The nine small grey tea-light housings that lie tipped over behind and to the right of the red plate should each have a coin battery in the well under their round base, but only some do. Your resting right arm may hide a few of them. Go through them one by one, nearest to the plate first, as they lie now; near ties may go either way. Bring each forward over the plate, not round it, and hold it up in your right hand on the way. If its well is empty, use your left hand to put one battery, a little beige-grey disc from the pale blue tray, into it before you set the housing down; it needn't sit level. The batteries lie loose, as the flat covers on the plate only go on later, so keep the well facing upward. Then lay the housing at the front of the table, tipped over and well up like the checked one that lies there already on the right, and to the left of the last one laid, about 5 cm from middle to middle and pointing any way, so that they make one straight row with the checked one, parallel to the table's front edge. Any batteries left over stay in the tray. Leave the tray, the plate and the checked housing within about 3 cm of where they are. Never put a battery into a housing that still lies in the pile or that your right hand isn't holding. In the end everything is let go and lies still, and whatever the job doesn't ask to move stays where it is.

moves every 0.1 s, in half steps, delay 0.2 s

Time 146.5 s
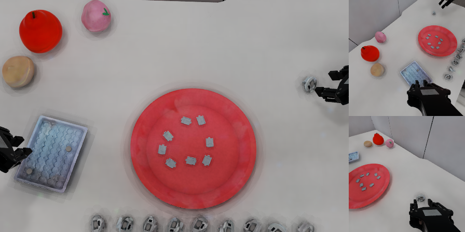C568 R574680337457582538568501573040e613586258 L439667301529593523562500422019e393560243

R500512502500508500500
R500512504500512502500
R498514502500506500500
R498514500
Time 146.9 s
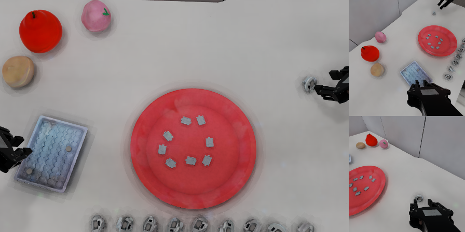C568 R575682339460582542574502568040e612587258 L439667301529593523562500422019e393560243

R500510500
R502504500
hold
hold
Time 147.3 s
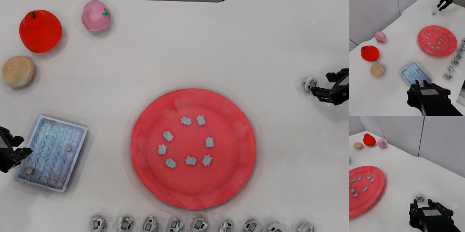C568 R574684339460582542574502567040e611589258 L439667301529593523562500422019e393560243

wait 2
R500506504
R496510508
R492512508
R490512507
R492514508498502502500
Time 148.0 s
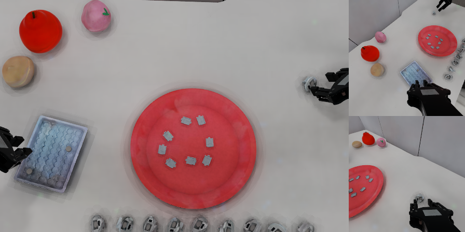C568 R574685340461582542574501567040e609590259 L439667301529593523562500422019e393560243

R492512508
R492512508
R492512506
R492508504
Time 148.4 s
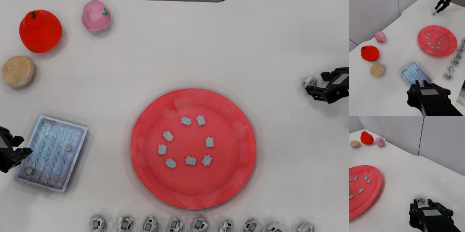C568 R573688341461582541574502567040e606592261 L439667301529593523562500422019e393560243

R494508504
R494510506
R492510504
R492508504
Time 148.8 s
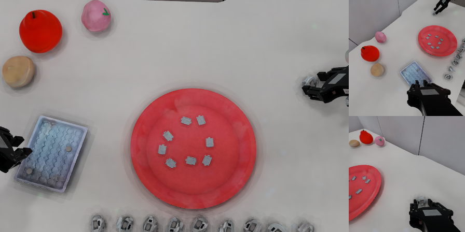C568 R572690342461582541574502567040e603593262 L439667301529593523562500422019e393560243

R496504504500502502478
R498502502500502502478
R498502500500500500486
R498502500500500500488
